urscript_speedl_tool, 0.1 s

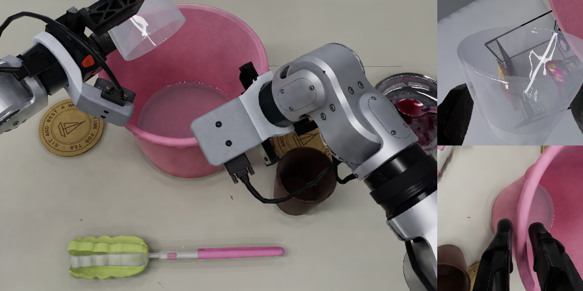R 5 520 262, -52 84 13, -47 -41 78, 13. L -94 430 363, 69 10 71, -36 91 22, 75. Camera 693, 0 91 42, 100 0 0

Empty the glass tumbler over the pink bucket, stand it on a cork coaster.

speedl(in_tool([0.000, 0.000, 0.000, 0.00, 0.00, 0.00]), a=5) # right
rq_move(255) # right
speedl(in_tool([-0.003, 0.009, 0.001, 0.00, 0.00, -1.78]), a=5) # left
rq_move(149) # left
